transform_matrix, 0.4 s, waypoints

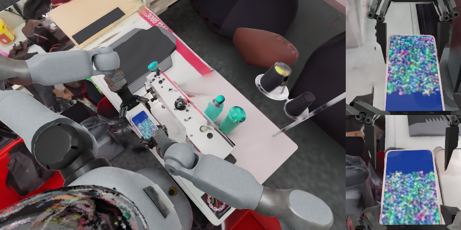R 207 250 190, 4 67 -74, 100 -5 1, 75. L 212 308 194, -4 -67 -74, -100 6 1, 100. Camera 118 -10 1069, 23 27 -94, 76 -65 0
right matrix: 0.033 0.999 0.038 0.207 0.741 -0.050 0.670 0.250 0.671 0.006 -0.741 0.190; gripper: 0.075
left matrix: -0.041 -0.998 -0.043 0.212 -0.743 0.059 -0.667 0.308 0.669 0.005 -0.744 0.194; gripper: 0.100

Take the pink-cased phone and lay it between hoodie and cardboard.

right gripper: 0.056
left matrix: -0.045 -0.998 -0.044 0.212 -0.743 0.063 -0.667 0.300 0.668 0.003 -0.744 0.188; gripper: 0.101
